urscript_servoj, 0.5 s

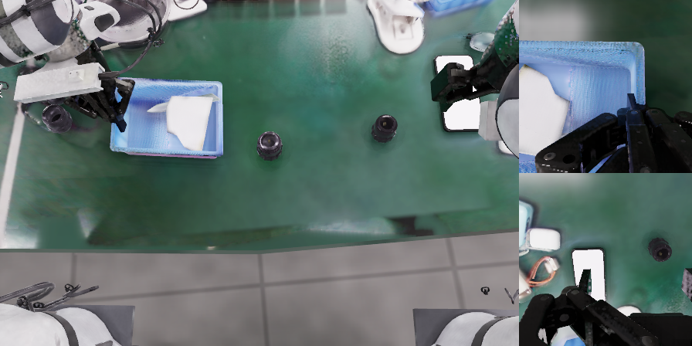R joints 30 -43 -22 -164 -21 126 23, 330 -280 228, 9 0 -100, 0 100 0, 86. L joints -6 13 5 -139 -20 129 12, 385 274 51, -36 -23 -90, -5 97 -22, 3. Camera 4 -6 863, 34 3 -94, 1 -100 -3
servoj([0.5225, -0.7485, -0.3806, -2.8568, -0.3578, 2.2036, 0.3943]) # right
rq_move(6) # right
servoj([-0.1101, 0.2219, 0.0872, -2.4313, -0.3484, 2.2493, 0.2012]) # left
rq_move(247) # left

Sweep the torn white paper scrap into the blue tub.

servoj([-0.1100, 0.2587, 0.0837, -2.4246, -0.3601, 2.2760, 0.2140]) # left
rq_move(255) # left
